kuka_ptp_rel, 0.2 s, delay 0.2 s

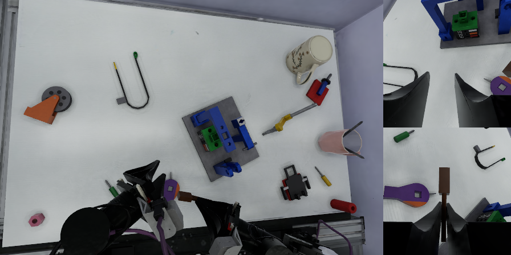R joints 68 74 34 21 6 -27, 175 46 146, 44 84 -32, 84 -27 47, 6. L joints -13 50 39 -13 40 36, 261 153 208, 54 -78 -31, -83 -45 -33, 32. Camera 297 199 700, 12 -23 -97, -2 -97 23

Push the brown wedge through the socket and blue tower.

R: PTP_REL {A1 -4.25, A2 -1.63, A3 -0.97, A4 1.09, A5 -4.49, A6 -4.04}
R: GRIP(0.0)
L: PTP_REL {A1 -0.50, A2 0.63, A3 -0.03, A4 -0.92, A5 2.29, A6 5.01}
L: GRIP(31.8)
